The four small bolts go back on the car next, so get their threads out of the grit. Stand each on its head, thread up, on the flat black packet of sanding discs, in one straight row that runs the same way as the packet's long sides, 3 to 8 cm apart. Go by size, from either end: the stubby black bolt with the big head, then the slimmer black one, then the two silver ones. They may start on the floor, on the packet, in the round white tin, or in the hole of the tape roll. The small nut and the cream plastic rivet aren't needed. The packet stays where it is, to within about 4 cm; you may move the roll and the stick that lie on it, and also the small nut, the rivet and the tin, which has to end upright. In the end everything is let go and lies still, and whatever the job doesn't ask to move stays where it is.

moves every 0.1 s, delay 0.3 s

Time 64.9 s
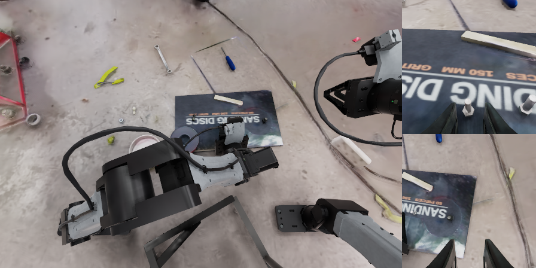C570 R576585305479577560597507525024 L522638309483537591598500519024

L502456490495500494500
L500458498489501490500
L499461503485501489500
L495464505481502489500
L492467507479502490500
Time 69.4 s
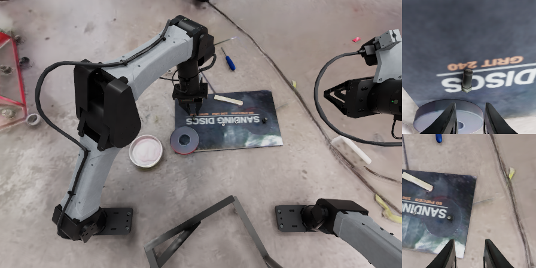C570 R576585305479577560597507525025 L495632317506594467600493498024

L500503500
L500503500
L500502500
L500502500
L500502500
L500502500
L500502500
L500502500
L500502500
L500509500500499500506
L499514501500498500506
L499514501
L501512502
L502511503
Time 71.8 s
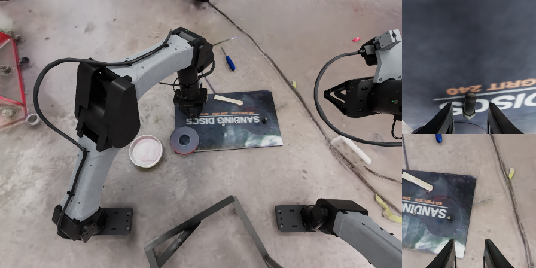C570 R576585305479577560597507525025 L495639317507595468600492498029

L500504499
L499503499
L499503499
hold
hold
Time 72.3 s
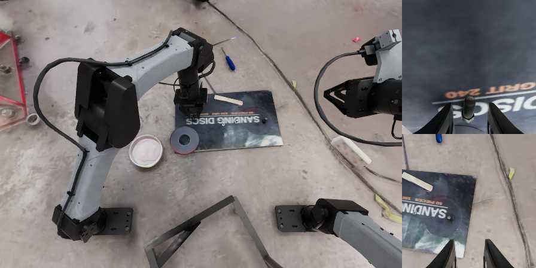C570 R576585305479577560597507525025 L496639317507595469600492498030

hold
hold
L499500500499500500477
L499500500499500500477
L499500500499500500489
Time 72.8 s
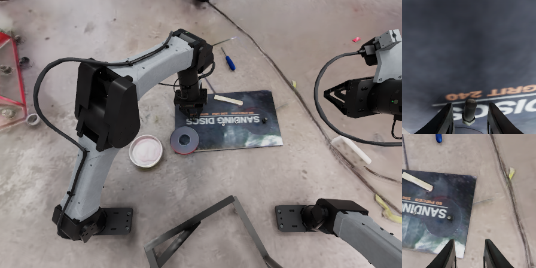C570 R576585305479577560597507525025 L495640317507595469600493499030

hold
hold
hold
hold
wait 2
L500502499
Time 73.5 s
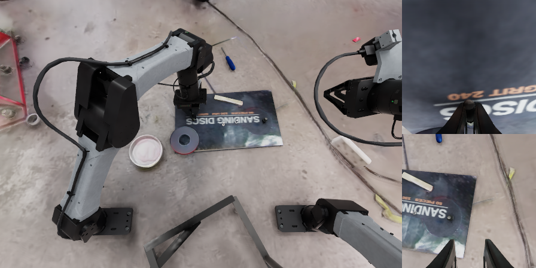C570 R576585305479577560597507525025 L495640317507595468600493499009

L500502499
L500503499
L500502499
hold
hold
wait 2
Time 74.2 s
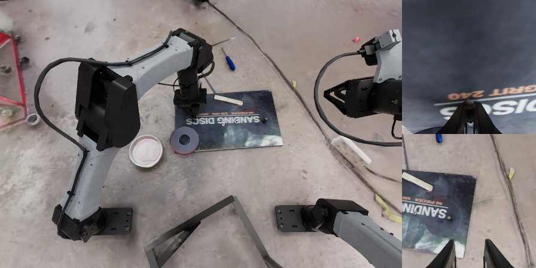C570 R576585305479577560597507525025 L495640317507595468600493499009

L501496500500500500495
L501491500500500500495
L501484503502500500495
L502478505503499500504
L507482514510498499500
L512487523518497498500
L516491528524495498500
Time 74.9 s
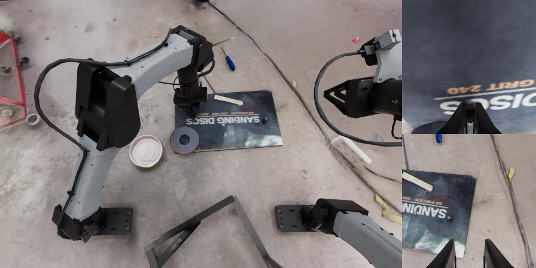C570 R576585305479577560597507525025 L495638318507595469600492499009

L519486534530494497500
L525475532534494496500
L529467529536495496500
L531463522536495496500
L531463518536496496500
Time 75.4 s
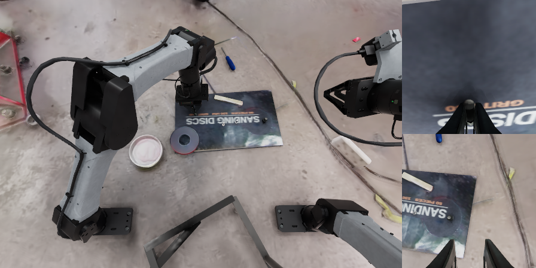C570 R576585305479577560597507525025 L497639323507598483600493502009

L531465515535496496500
L532464514536496496500
L535463515537496494500
L537461514537496494500
L538459513537496493500
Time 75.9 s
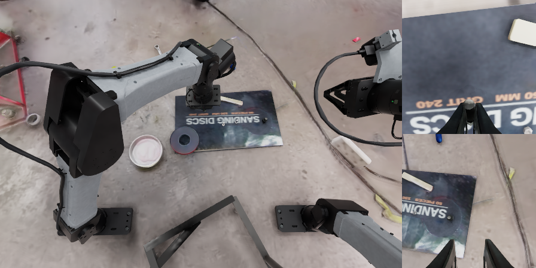C570 R576585305479577560597507525025 L506633323505599515600495500009

L539457514537496492500
L539457512537496491500
L539455511537496490500
L539453510538497489500
L540452509538497488500
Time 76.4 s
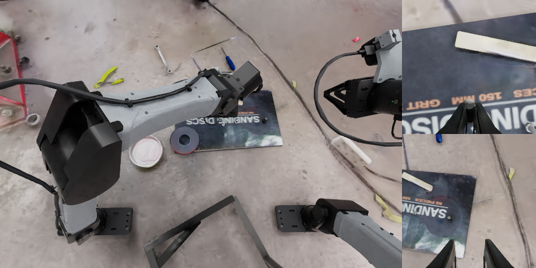C570 R576585305479577560597507525025 L517630322505590543600497495009

L539452508538497488500
L539452507537497488500
L536458504536497489500
L533467501534497490500
L526485496529497493500
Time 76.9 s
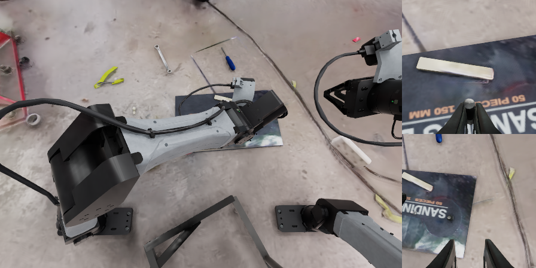C570 R576585305479577560597507525025 L532623320511567574599495490009

L521497492524497495500
L516508490517498497500
L513512490512499497500
L511514491508499497500
L508507493506499496500
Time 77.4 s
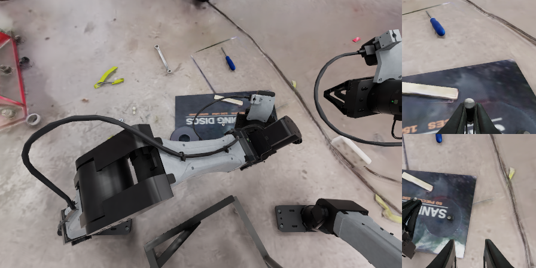C570 R576585305479577560597507525025 L543622317515542590599496486009

L505505496505498496500
L503503498505498495500
L503500499505498495500
L502501498505498496500
L502501497505498496500
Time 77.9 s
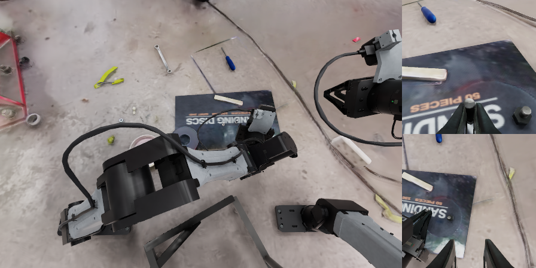C570 R576585305479577560597507525025 L545631315515540591599500484009

L502501496505498496500
L502500496504498496500
L501499496504498497500
L501499497504498497500
L500500497504498497500
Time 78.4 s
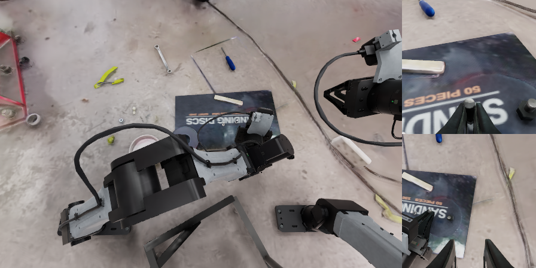C570 R576585305479577560597507525025 L546635315514539591599501484009

L500500497504498497500
L500500497503499498500
L500500497503499498500
L500500497503499498500
L500500497503499498500
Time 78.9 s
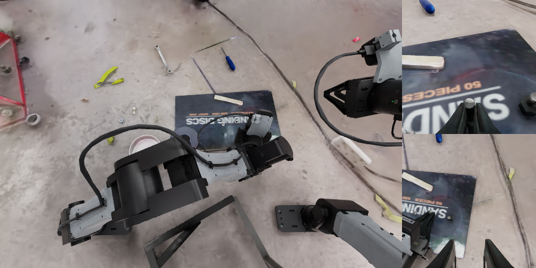C570 R576585305479577560597507525025 L545636314514539591599501485009

L500500497503499498500
L500500497503499498500
L500500497502499498500
L500500497
L500500498
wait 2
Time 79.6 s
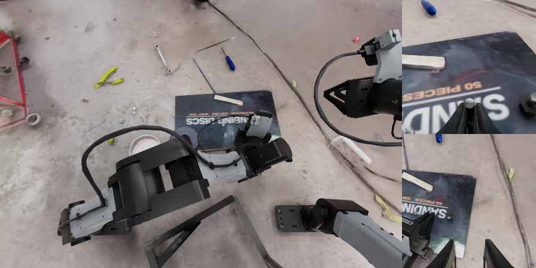C570 R576585305479577560597507525025 L545636314514537592599500486009

hold
hold
L500500500500500500516
L500500500500500500516
L500492498500500500512
L500483498
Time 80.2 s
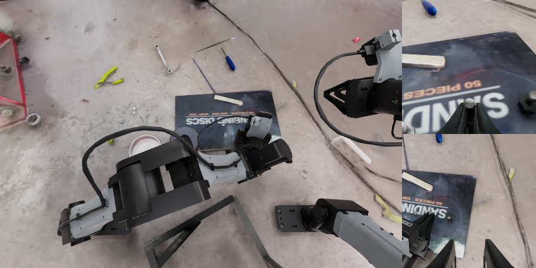C570 R576585305479577560597507525025 L545636314514536592599500486011

L499470490
L498456483
L496445473501499497500
L496436468502499495500
L494433469502498494500
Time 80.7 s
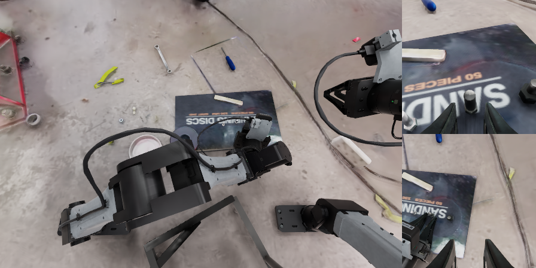C570 R576585305479577560597507525025 L545638311513538592599503485024

L491435472502497495500
L490451485501496497500
L491465495501496497500
L493475503501496497500
L496476504502497496500
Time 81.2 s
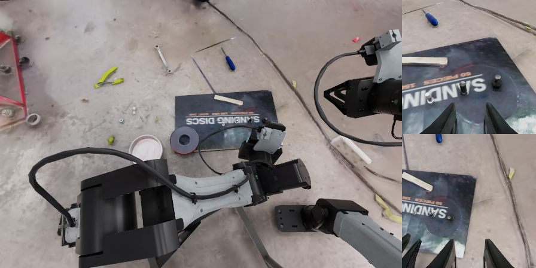C570 R576585305479577560597507525025 L545621298516538591598502482024

L498475505502497495500
L499474506502497494500
L500475505502498494500
L502478503502499494500
L502485503501499496500
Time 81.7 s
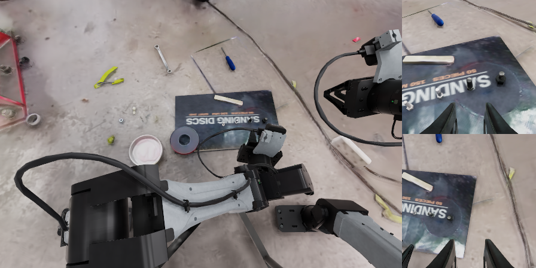C570 R576585305479577560597507525025 L543620296514539591598505483024

L501495502
L500502502
L499506501
L499505501
L499506500
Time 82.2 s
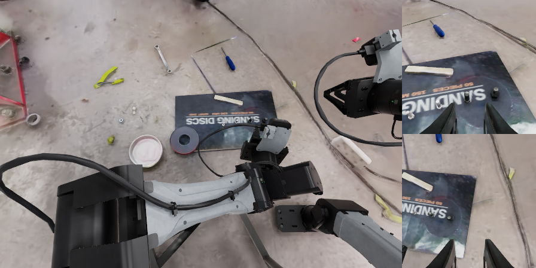C570 R576585305479577560597507525025 L544613296515536592599499485024

L499505500
L499505500
L499505500
L499505499
L499505499
L500505499
L499505499
L500505499
L500505499
L500504499
L500504499
L500504499
L500504499
L500504500
L500503500
L500502500
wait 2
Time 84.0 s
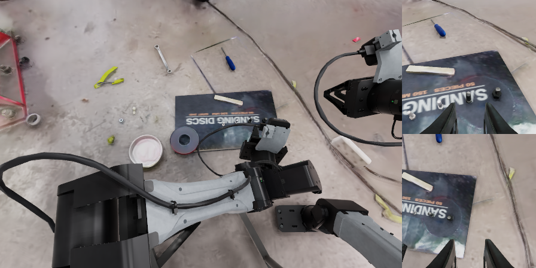C570 R576585305479577560597507525025 L543613297514536592599499485024

hold
hold
hold
hold
hold
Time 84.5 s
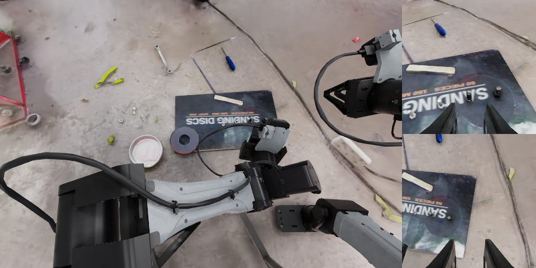C570 R576585305479577560597507525025 L543614297514536592599500485024

done
